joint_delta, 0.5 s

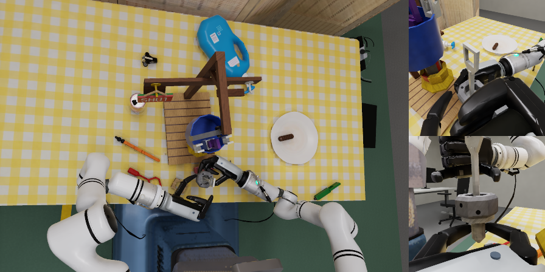R joints 49 -112 -7 -50 -101 69 90, 299 37 125, -50 85 14, 86 51 0, 16, tips -7 81 131, -5 121 138, -14 89 85, -32 88 81, -51 93 79. L joints -66 -87 21 -56 137 99 65, 278 47 194, 55 -69 -47, -78 -62 -2, 70, tips 13 53 135, 14 139 143, 20 86 84, 37 87 77, 56 94 73. Camera 347 258 1032, 10 -25 -96, -1 -97 25

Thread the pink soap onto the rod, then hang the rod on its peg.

R387651479188532508278484t500500500i500499500 L520558518354469431512507t500501500i500500500
